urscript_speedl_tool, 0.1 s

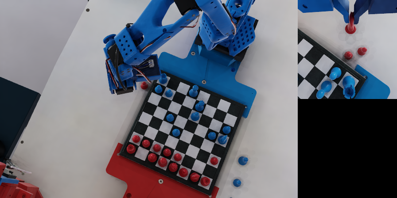R -48 675 205, 0 100 -2, -16 2 99, 3. Camera 725, 0 97 26, 100 0 0

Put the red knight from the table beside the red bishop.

speedl(in_tool([-0.005, 0.000, 0.001, 0.01, 0.03, 0.00]), a=5)
rq_move(255)
